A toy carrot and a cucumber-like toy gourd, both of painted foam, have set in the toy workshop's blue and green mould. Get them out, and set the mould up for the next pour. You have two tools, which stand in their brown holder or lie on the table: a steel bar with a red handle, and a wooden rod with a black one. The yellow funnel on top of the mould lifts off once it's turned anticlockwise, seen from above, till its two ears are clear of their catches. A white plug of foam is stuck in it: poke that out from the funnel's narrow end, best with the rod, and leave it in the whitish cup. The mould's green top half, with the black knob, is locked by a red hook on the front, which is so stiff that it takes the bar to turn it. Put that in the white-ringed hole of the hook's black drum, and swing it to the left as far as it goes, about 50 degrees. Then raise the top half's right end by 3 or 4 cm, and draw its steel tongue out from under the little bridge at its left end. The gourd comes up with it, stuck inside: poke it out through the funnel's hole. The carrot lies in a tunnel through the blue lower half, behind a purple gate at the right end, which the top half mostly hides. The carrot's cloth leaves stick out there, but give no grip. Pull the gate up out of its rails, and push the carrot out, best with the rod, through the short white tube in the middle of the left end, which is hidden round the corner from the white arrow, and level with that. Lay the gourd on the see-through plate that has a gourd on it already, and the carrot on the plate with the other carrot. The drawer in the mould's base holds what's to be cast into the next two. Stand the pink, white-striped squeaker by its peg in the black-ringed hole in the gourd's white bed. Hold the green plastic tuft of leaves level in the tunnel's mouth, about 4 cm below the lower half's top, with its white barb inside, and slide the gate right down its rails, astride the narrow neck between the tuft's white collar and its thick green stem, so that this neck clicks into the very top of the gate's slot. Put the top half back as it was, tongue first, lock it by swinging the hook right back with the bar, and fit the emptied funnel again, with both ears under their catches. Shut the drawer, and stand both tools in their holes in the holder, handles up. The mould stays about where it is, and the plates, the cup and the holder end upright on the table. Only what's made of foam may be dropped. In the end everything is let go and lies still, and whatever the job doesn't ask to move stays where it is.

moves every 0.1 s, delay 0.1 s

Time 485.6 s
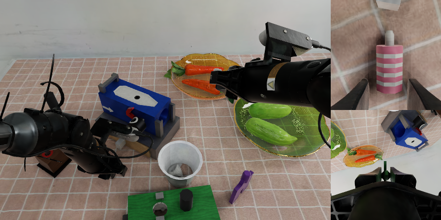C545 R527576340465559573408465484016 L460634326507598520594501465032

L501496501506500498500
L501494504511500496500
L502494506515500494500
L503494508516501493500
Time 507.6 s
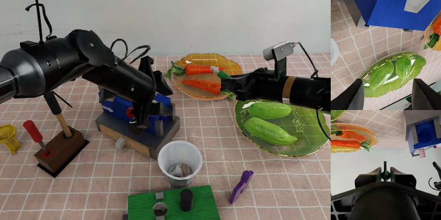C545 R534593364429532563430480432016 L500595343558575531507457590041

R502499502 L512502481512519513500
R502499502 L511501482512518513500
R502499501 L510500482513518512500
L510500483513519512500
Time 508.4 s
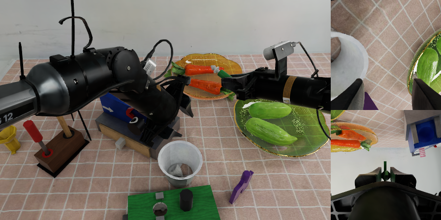C545 R534593364429531563430480432016 L508599332548583528554447565041

L509498485513519511500
L509498485514519511500
L509498486514519511500
L509498487514519510500
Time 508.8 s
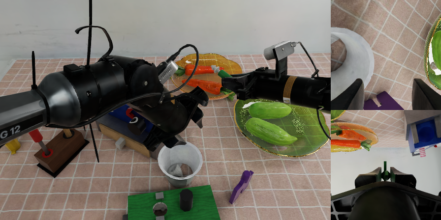C545 R534593365429531563430479432016 L511600328543585529573448545041

L509498487514519510500
L509498487514520510500
L510497487515520509500
L510497487515520509500
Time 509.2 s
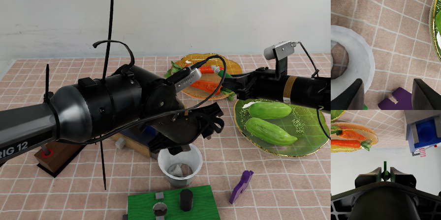C545 R534593365429531563430479432016 L515602324540586532586453520041

L511497487515519508500
L511496487514519508500
L512496487514519508500
L512495487515520508500
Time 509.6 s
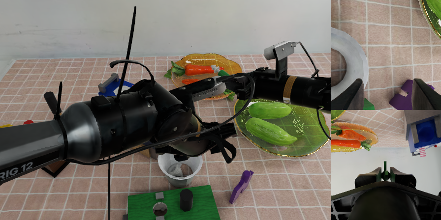C545 R534593365429531563430479432016 L518603320538585536592461495041

L513495486515520508500
L513495485515520507500
L513494484514520507500
L513494484514520507500
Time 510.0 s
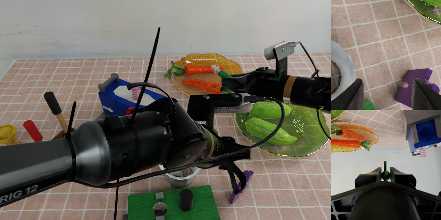C545 R534593365429531563430479432016 L523603316539583540591472469041

L514493484514520506500
L514494483514520506500
L513494483513519505500
L511493485512517504500
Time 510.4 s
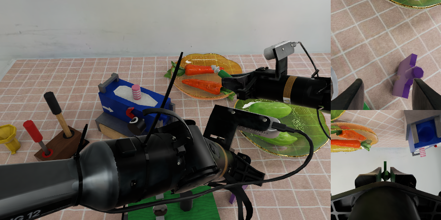C545 R534593365429531563430479432016 L528603311541581542583485447041

L509493487510514503500
L506493491507509502500
L505494495505507501500
L505497497504506501500
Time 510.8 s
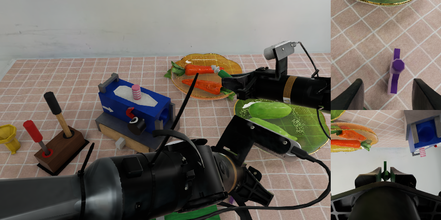C545 R534593365429531563430479432016 L531603308544579544575494435041

L506499498504506501500
L507501497504506501500
L507503497504505501500
L505501498503504501500
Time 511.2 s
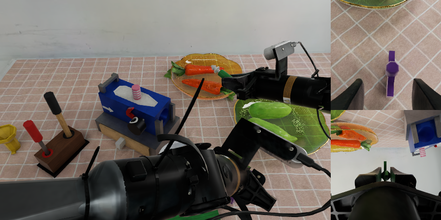C545 R534593365429531563430479432016 L533603307545578544572498430041

L502500498
hold
L501498499
L501498499
L501498499
L501498499
L501497499
L501498499
L500498499
L501498499
L501498499
L500498499
L504504502
L507510506
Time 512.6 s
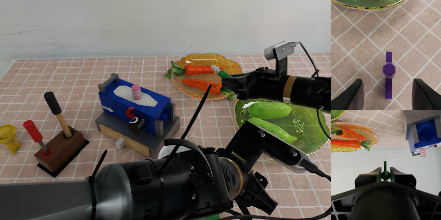C545 R534593365429531563430479432016 L534604307545577544570500429041

L507509506501501499500
L507508507
L507506508
L506506509
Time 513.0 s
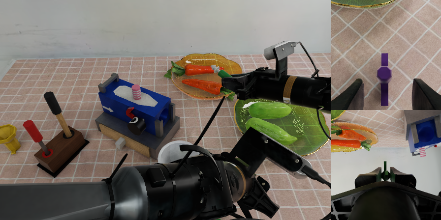C545 R534593365429531563430479432016 L537608308546577544568500427041

L504503508
L504501508
L504501508
L504501508
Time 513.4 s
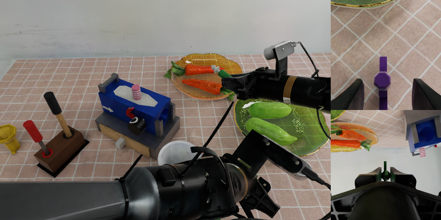C545 R534593365429531563430479432016 L538611309546577543568500427041

L504502508
L504502508
L502500507
L501498506
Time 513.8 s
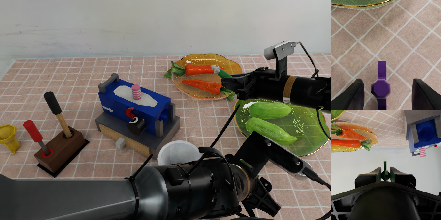C545 R534593365429531563430479432016 L540613310546577543568500427041

L500496505
L500496505
L500496505
L500496505
L500496505
L499496505
L499496504
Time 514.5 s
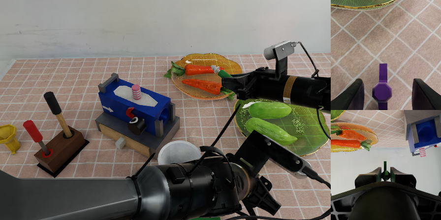C545 R534593365429531563430479432016 L540613311546577544568500427041

L499497502
L500497501
L500497500
L500497500
L500498500
L500498500
L500497501
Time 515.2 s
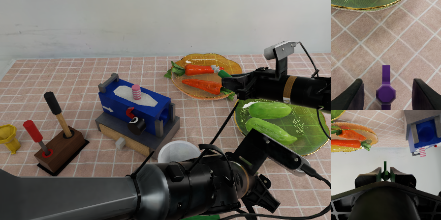C545 R534593365429531563430479432016 L540613311546577544569500428041

L500498500
L500498500
L500498500
L500498500
L500497500
L500498500
L500498500
L500498500
L500498500500500499460
L500498500500500499460
L500498500500500499474
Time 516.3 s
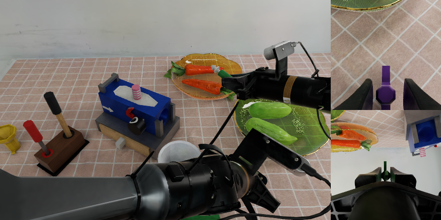C545 R534593365429531563430479432016 L540613311547577544569500428020

L499498500500500500486
L499498500500500500486
L499498501500500500486
hold
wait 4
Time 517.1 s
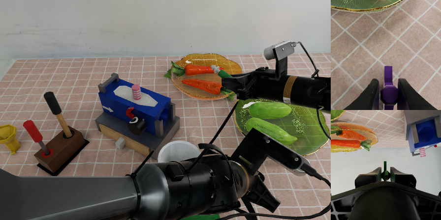C545 R534593365429531563430479432016 L540613312547577544569500427015

hold
hold
hold
L499484500
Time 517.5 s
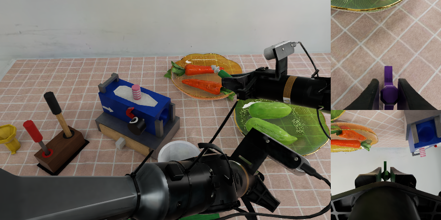C545 R534593365429531563430479432016 L540613312547577544569500427015

L499470500
L495460503500499500490
L491457506500498501490
L490471506
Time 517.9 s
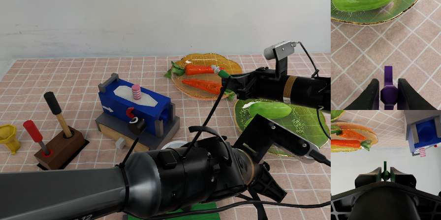C545 R534593365429531563430479432016 L540603312548576545569499428015

L484477510499496502490
L478479515499495502490
L473476520499493502490
L481482514500495501490
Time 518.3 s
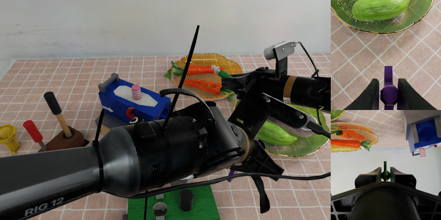C545 R534593365429531563430479432016 L535594317545577546572500431015

L479484514500495501490
L474485515499495502490
L469481518499494502490
L477486513499495502490
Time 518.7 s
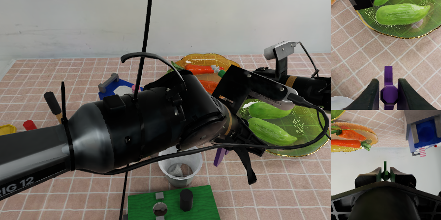C545 R534593365429531563430479432016 L527588322541577549576500436015

L476488513499495501490
L471489514499494501490
L465488517499493501490
L473492512499495501490
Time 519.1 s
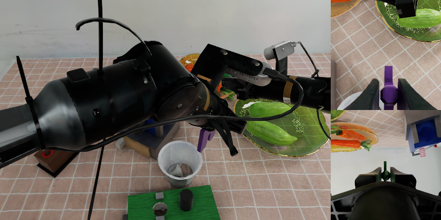C545 R534593365429531563430479432016 L519582328538577551581500441015

R492507493497497499490 L472496510498495502490
R484515486495493499490 L468498510498494502490
R478521480493491499490 L461498512498492502490
R475525476492489499490 L456504512498492502490
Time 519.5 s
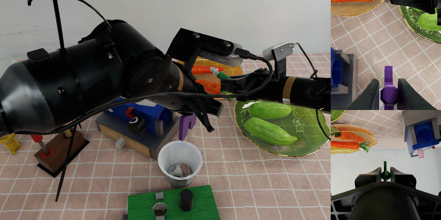C545 R533594363428533561432478430016 L509579333534578553585500447015

R474528473491489498490 L456510511497492502490
R475529473490489498490 L456514509497492502490
R482522480493493498490 L472511505498495501490
R481523479492492499490 L488506502
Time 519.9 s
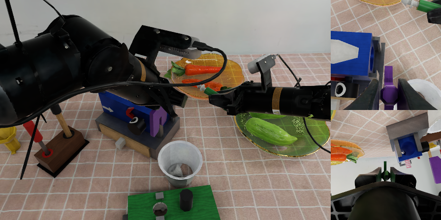C545 R525601356422538549440474425016 L494581336527580554589500455015

R477526475491490499490 L498503501
R478526475491490498490 L501502500
R474527476491490498490 L502502499
R472526478492491498490 L501502499
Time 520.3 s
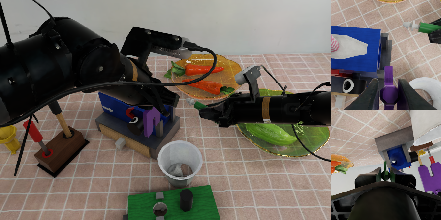C545 R519607350418542539446469422016 L492581337526580554590500457015

R478521483494493499490 L501502499
R479516492496496499490 L501502499
R480511498 L501503499
R482509502 L501503499
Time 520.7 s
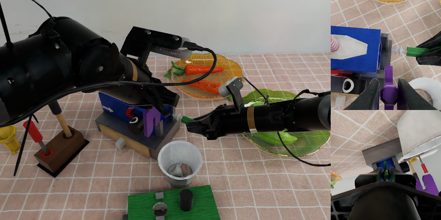C545 R511613345416545530452464420016 L492581337526580554590500457015

R485507504 L501502499
R487506505 L501501500
R489505505 L502501500
R493505504 L502501500
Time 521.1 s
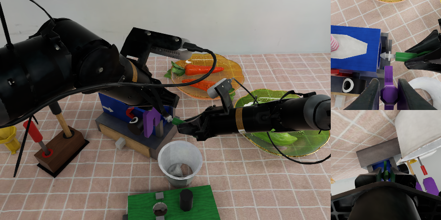C545 R506614346416545529453464419016 L492581337526580554590500457015

R494505504
R493504504 L501501500
R492504504 L501501500
R491504504 L501501500
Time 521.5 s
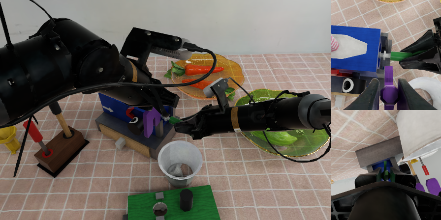C545 R504615347416545529453464419016 L492581337526580554590500457015

R493505503
R496504502
R499504501 L501502499
R500504502 L501502499
